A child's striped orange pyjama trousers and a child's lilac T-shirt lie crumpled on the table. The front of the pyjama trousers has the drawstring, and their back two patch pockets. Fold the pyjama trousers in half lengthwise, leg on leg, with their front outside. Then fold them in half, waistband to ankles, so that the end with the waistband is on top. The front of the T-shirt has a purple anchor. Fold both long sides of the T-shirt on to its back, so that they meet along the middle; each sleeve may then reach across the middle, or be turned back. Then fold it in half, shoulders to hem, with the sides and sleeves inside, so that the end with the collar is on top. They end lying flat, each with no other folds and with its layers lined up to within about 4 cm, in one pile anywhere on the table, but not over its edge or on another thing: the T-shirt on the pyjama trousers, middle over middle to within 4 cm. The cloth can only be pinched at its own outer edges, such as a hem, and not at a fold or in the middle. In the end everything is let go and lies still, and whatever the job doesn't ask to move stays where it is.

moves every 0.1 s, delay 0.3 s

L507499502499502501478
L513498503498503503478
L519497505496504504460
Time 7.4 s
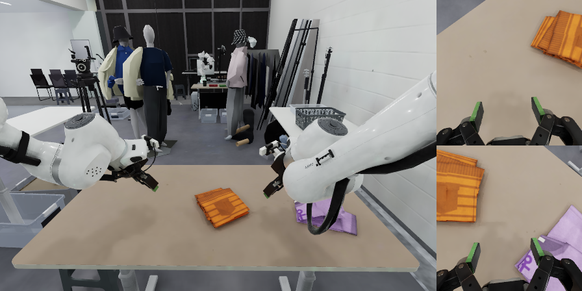C524 R549615412481585549579484559083e597504289 L436613415520585548584511447082e390503290

L518496506496504504468
L530497510494508505467
L545498512492512508476
L556502516489514509485
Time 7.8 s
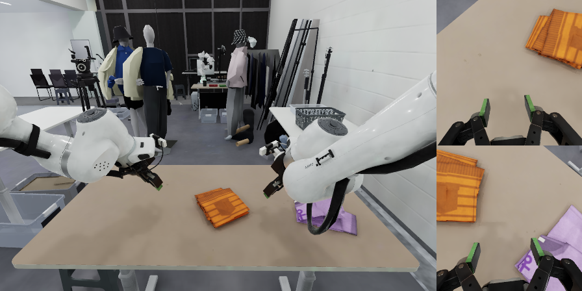C524 R549615412481585549579484559083e597504289 L441612416519588544581512442057e392504293

L555504518489515509494
L552510517490514507500
L552513515490513506500
L545515512493509504500
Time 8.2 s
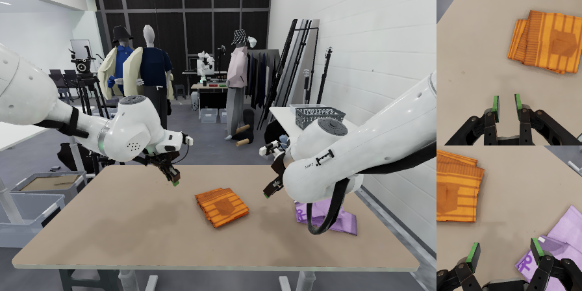C524 R549615412481585549579484559083e597504289 L460612421515594530567513427028e399506306

L538513513495505502500
L519507507499502501500
L505501502
L497497499
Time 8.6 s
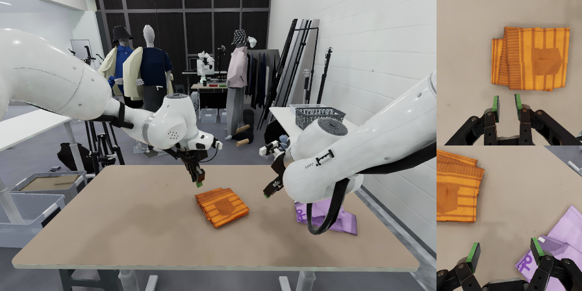C524 R549615412481585549579484559083e597504289 L481618426512598516553507415028e409512323

L498498499
hold
hold
hold
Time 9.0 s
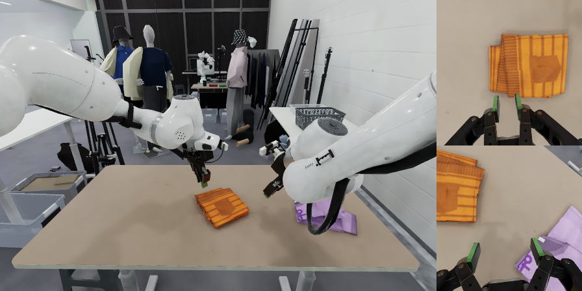C524 R549615412481585549579484559083e597504289 L484619427511598515552507415028e411514326

L500515501
L501530500
L502535501
L502526501
L501514500
L500511499
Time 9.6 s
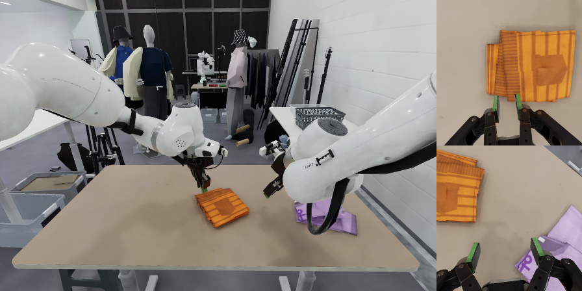C524 R549615412481585549579484559083e597504289 L484627427511598515552507415028e412515328

L501509500
L500506501
L500502500
L500502500
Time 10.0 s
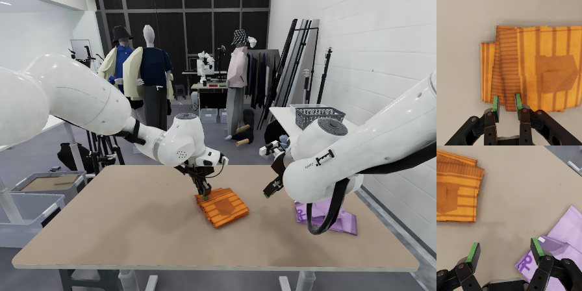C524 R549615412481585549579484559083e597504289 L484634427511598515552507415028e414518331

L500502500500500500472
L500502500500500500472
L500502499499500500475
L499503499499500501484
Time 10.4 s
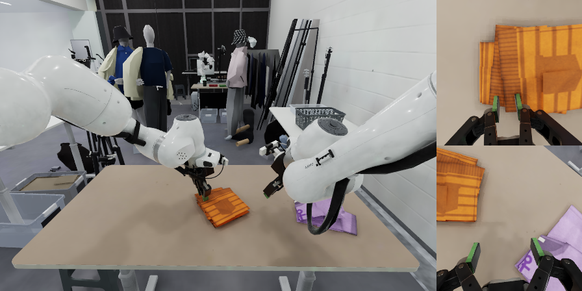C524 R549615412481585549579484559083e597504289 L484635428511598515552507415027e414518332

L500502499499501501489
L500501499500501500489
L500501499500500500489
hold
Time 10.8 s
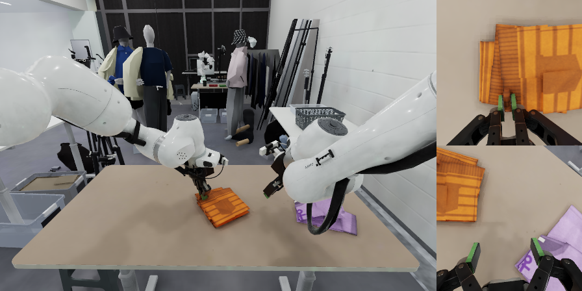C524 R549615412481585549579484559083e597504289 L484635428511598515552507415012e414518332

hold
hold
hold
hold
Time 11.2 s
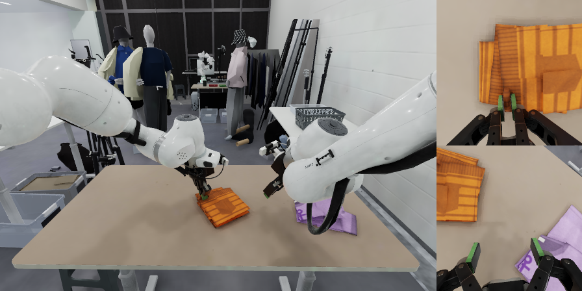C524 R549615412481585549579484559083e597504289 L484635428511598515552507415012e414518332

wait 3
R494485498499495501495 L499482498
R488470496497490503495 L498463498
R484459494496488505492 L497446497
R485462494496487504500 L497446496
R485467495497487504494 L496448495500502501490
R484466495497488505500 L494445495
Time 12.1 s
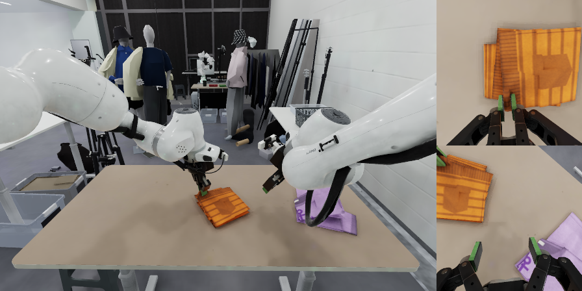C524 R547610411476585547575486565078e600504287 L484629427511598515552507415012e413516330

R485465494498488505500 L491436491500502502490
R486466494498488505500 L489435489500503503490
R486468495498489505500 L489435488500505503490
R486468495498489505500 L487436488501505504490
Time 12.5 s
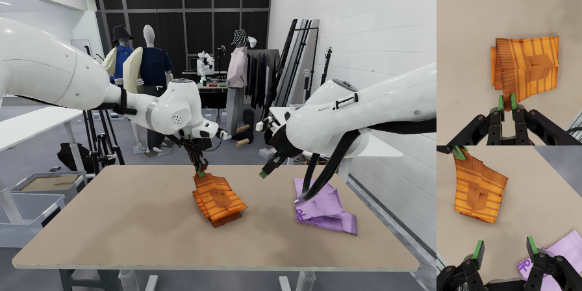C524 R540592409462585536561493579071e609505282 L482604425510598516550509414012e408511320

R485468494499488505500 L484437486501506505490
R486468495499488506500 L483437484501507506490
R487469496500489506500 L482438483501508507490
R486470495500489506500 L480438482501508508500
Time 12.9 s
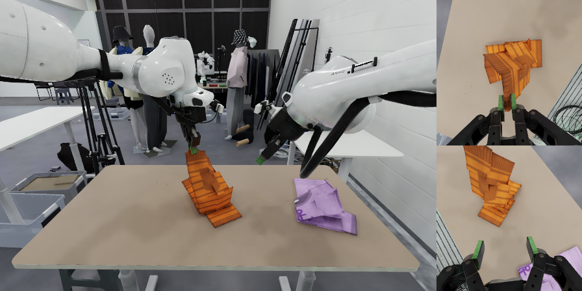C524 R534579407451583527547499588071e614506282 L477577420506599516544512411012e404507311

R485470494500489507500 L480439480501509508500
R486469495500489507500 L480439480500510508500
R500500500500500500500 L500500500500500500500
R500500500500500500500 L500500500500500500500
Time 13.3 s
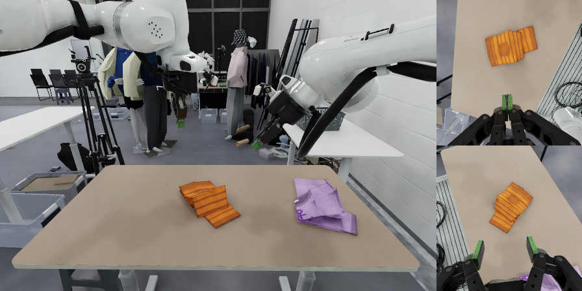C524 R528566405440578518532502595071e616507283 L469552413498599517531517407000e401505306

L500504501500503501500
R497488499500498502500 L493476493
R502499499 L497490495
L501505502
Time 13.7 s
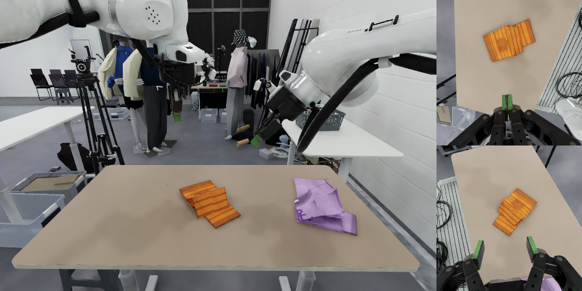C524 R526563404437576516527502596071e617507284 L467547411495598517526517405000e401505305

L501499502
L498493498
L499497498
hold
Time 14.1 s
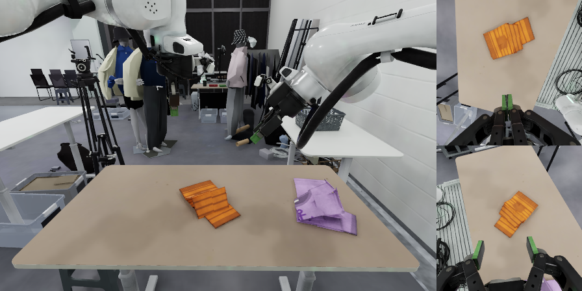C524 R526561404437576515526503597071e617507285 L466544410494598517525518405000e401505305

hold
hold
hold
hold
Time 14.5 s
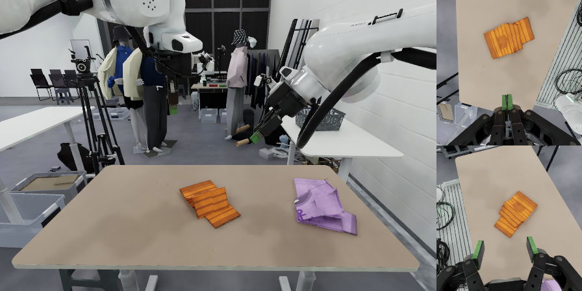C524 R526561404437576515526503597071e617507285 L466543410494598517525518405000e401505304

hold
R508498498500500500479 L507514497499498498522
R516495496500500500479 L514528494499496496522
R524493493500500501468 L523545491498494494533
R526494492500499501477 L524549490498492493525
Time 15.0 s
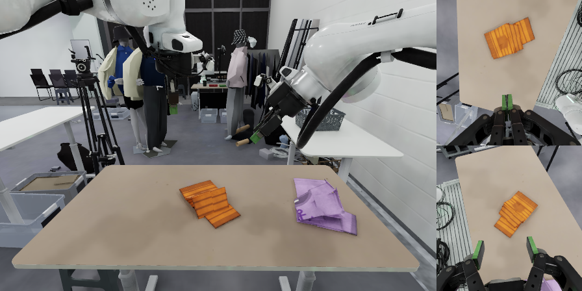C524 R526561404437576515526502597070e618507284 L466544410495598517526518405002e401505304

R527497492500499500485 L526552489497492493516
R527498492500500499494 L525552490497493493508
R526498492 L525553490497493493500
R526500492 L525553491497493493500
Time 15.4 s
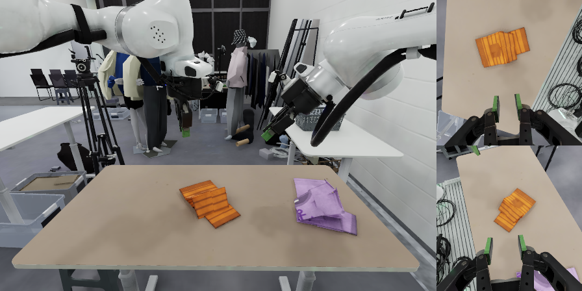C524 R536559401436575515526502596040e622509279 L475562406501599513536512408032e401505303

R526502493 L525554491497493494500
R525503493 L525553491497493494500
R523504493 L524552492497493494500
R523504493 L522551492497493494500
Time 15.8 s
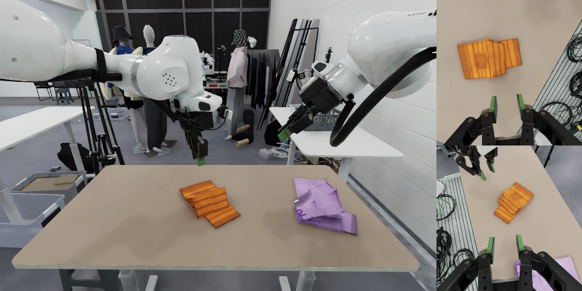C524 R547558398437576516527502596037e626511273 L485584402509599509547504412036e402505304

R521505494 L520546493498495496500
R518505494 L519542493498497497500
R516506495 L517538494499498498500
R516506496 L515537496499498498500
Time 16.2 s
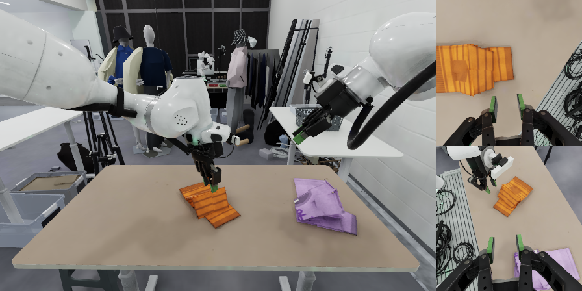C524 R557559396437576516527502596037e629514269 L495606399515599506555496417036e406507310

R510503497 L509521498
R502500498 L503505500
R498500500 L499495501
L498498499
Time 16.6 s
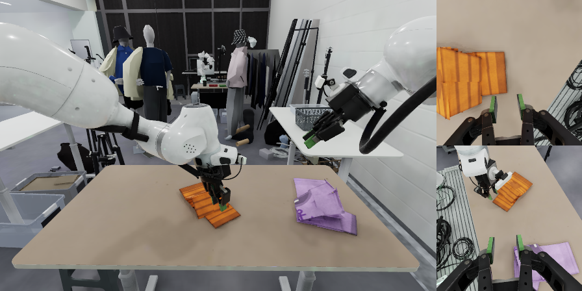C524 R564562394437576516527502596037e630516266 L501622396518598504557493418036e411510316

hold
hold
hold
hold
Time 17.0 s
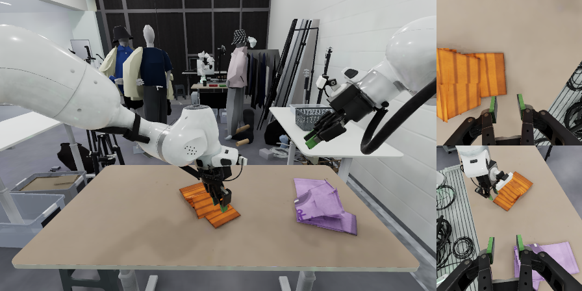C524 R564562394437576516526502596037e631516265 L501622396518598505557493418036e411510316

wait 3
L502520503
L503539505
L503542505
L502528503
L500511500
L499511499
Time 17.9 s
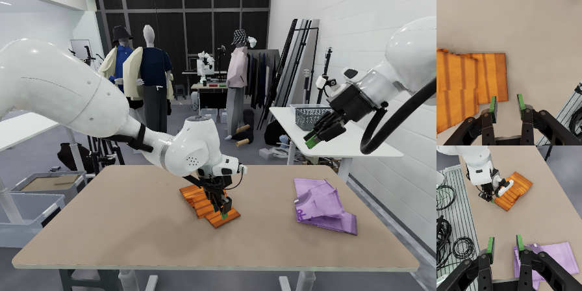C524 R564562394437576516526502596037e631516266 L502633397518598504557493418036e414513321

L500510500
L500506500
hold
hold
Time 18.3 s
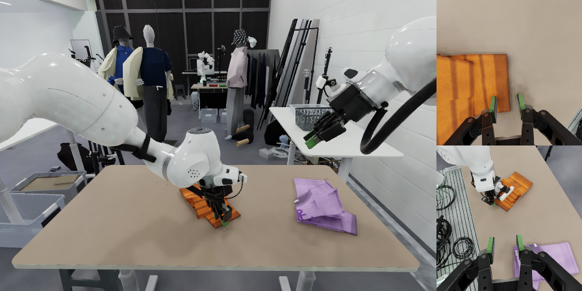C524 R564562394437576516526502596037e631516266 L502639398518598504557493418036e417515324

L499501500500500500464
L499501500500500500464
L499501499500500500467
L500502497500500500475
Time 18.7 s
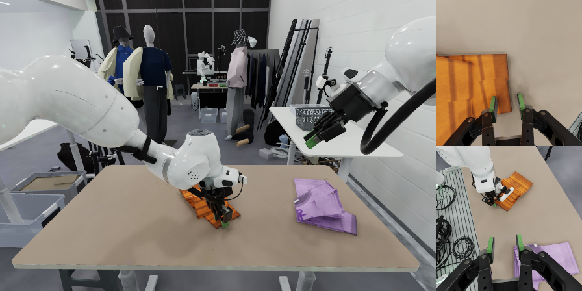C524 R564562394437576516526502596037e631516266 L502640398518598505557493418035e417515325

L498502500500500500484
L499502501500500500487
L499501501500500500487
L499501501500500500487
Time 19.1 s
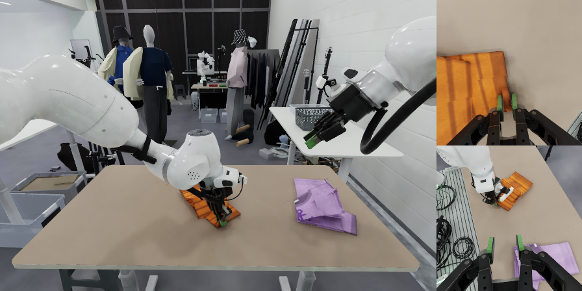C524 R564562394437576516526502596037e631516266 L502640397518598505558493418014e417515325

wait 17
L500488501
L499474502
L499462502
L499461500
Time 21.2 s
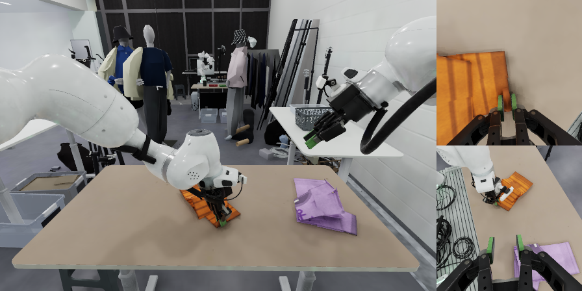C524 R564562394437576516526502596037e631516266 L502640398518598505558494419012e417515324

L499463502
L497462505500501500490
L494457508501502501490
L494455509
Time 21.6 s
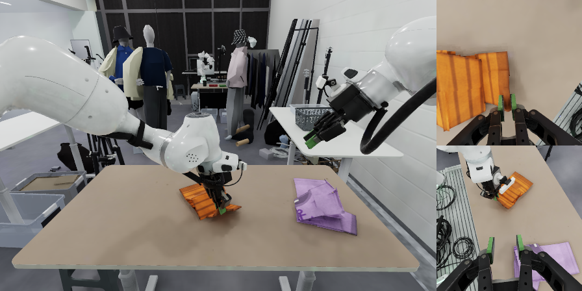C524 R564562394437576516526502596037e631516266 L502626399518598506558494419012e413512319

L493454513501502501490
L491454517502503501490
L490453518503504501490
L490452517504504502490
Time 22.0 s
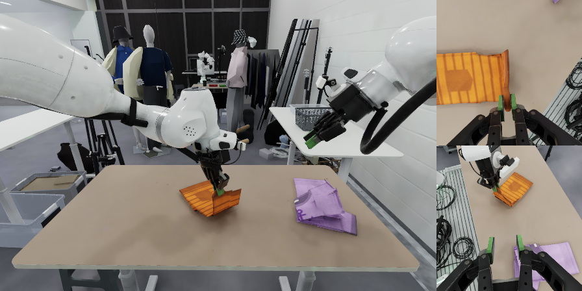C524 R564562394437576516526502596037e631516266 L500608403517598507556496418012e410509315

L489451519505504503490
L489451520506505503490
L488450522507507503490
L487450523507507504490
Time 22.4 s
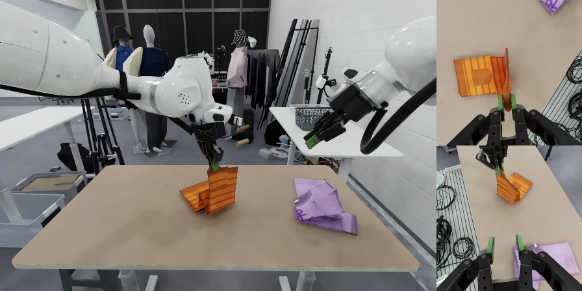C524 R564562394437576516526502596037e631516266 L496589411516598512552502415012e407508313

L486449524508508505490
L487450525509508505490
L488451525510509506490
L487451524511510507490
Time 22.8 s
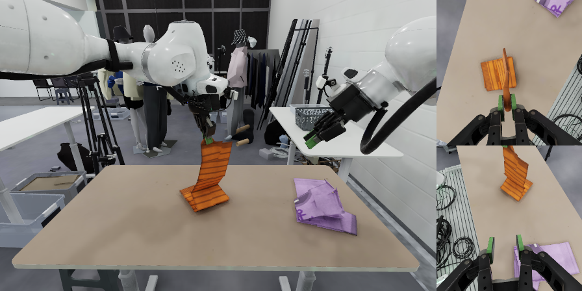C524 R564562394437576516526502596037e631516266 L490568421513597521543514411012e406508313

L487450524512510508490
L486450524512511509490
L486451524512511510490
L486452523513511510490
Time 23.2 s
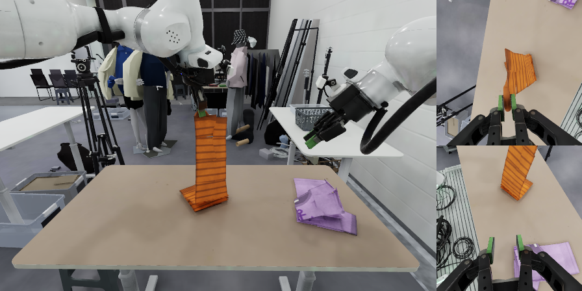C524 R564562394437576516526502596037e631516266 L485547432508593536528532410012e407509315

L484455521513511509490
L484456519512510509490
L482459517510509509490
L482461515510508509490
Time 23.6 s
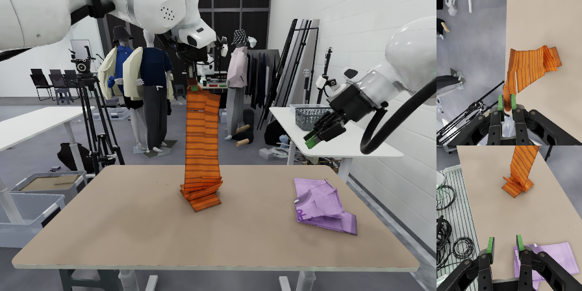C524 R564562394437576516526502596037e631516266 L479530442503586550510550414012e408509317

L482463514510507509490
L481463514510507509490
L489478506505504505490
L496493501
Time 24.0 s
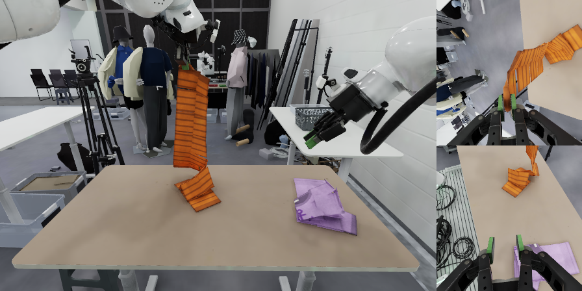C524 R564562394437576516526502596037e631516266 L471511450499576565488564424012e407509317

L502501498
L501498498
L500497498
L500499498
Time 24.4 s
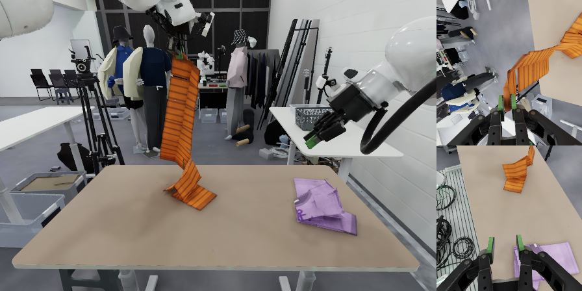C524 R564562394437576516526502596037e631516266 L467504453497571570481568429012e407509318

hold
hold
hold
hold
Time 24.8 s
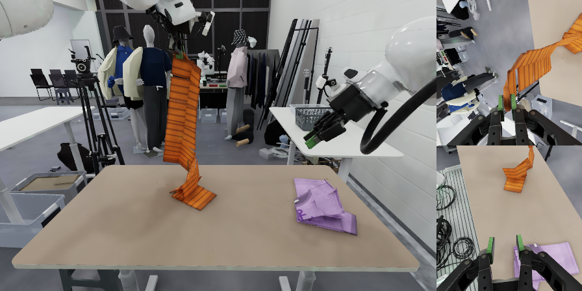C524 R564562394437576516526502596037e631516266 L467503453497571570481568430012e407509318

hold
hold
hold
hold
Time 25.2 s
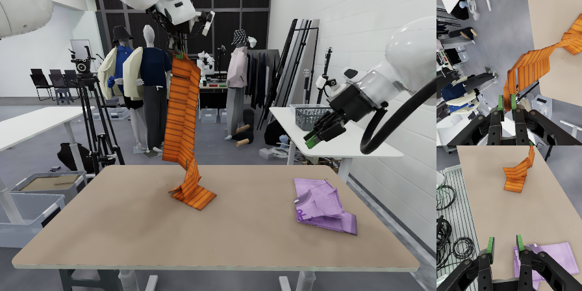C524 R564562394437576516526502596037e631516266 L467503453497572570481568429012e407509317

hold
hold
hold
hold
L482498507
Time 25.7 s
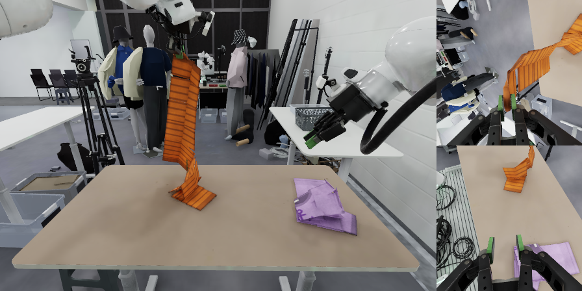C524 R564562394437576516526502596037e631516266 L467503453497572570481568429012e406509317

L464495513
L454494517499500500490
L459497515498500499490
L461503515497500499490
L457506516496499498490
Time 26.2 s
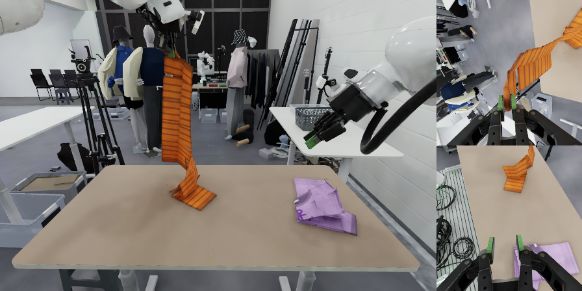C524 R564562394437576516526502596037e631516266 L457502456497572570481568429012e404509317

L457512514494499497490
L459518512493499497490
L468530497490498496490
L478539483489498496490
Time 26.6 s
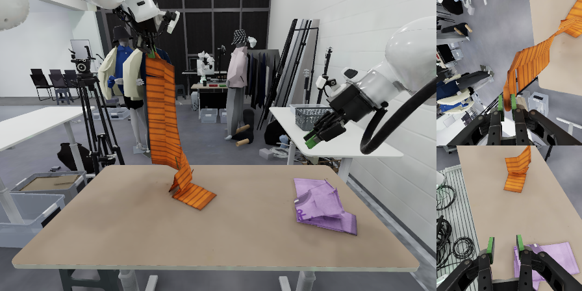C524 R564562394437576516526502596037e631516266 L438504462498576565483564425012e400508318

L491544468490499496490
L494544464492498496490
L498545462497499496490
L501545462
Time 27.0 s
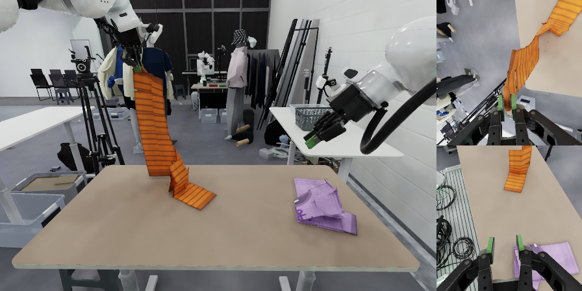C524 R564562394437576516526502596037e631516266 L426517459500585553489553416012e397507315

L503546459503500497490
L503546459504500497490
L503545460506500497490
L503545460505500497490
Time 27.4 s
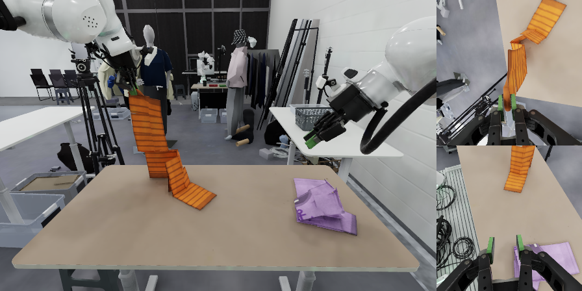C524 R564562394437576516526502596037e631516266 L426536443504587549492549413012e392504296

L504544460503500498490
L503543462501500498490
L503542464499500498490
L503542464497500497490
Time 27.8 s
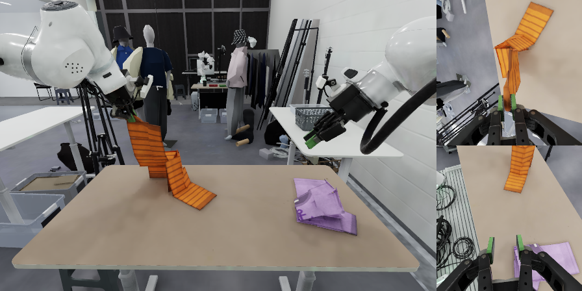C524 R564562394437576516526502596037e631516266 L427555425508584554494554416012e387505276

L504542464496500497490
L505542464495500497490
L504542465495500497490
L504540466495500497490
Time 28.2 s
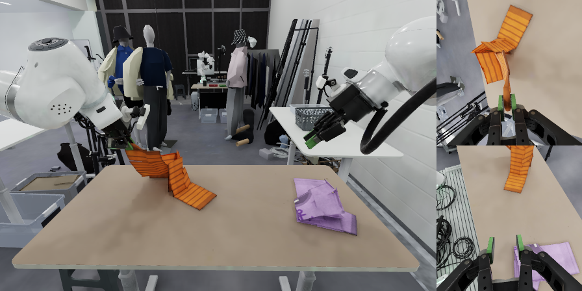C524 R564562394437576516526502596037e631516266 L428574410510585551496552415012e383509264

L504538470494499497490
L504536472493500497490
L504533478493500498490
L504532481493500498490
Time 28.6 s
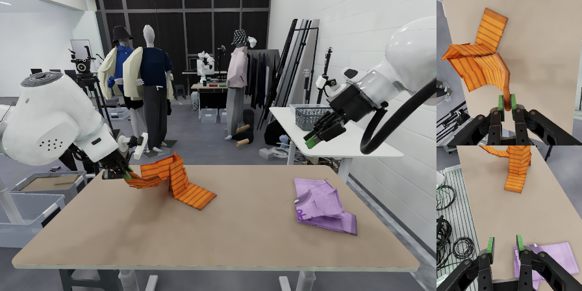C524 R564562394437576516526502596037e631516266 L429592395513589544498544410012e379512257

L504529484493500498490
L504528487492500498490
L504527487492500498490
L504528487492500498490
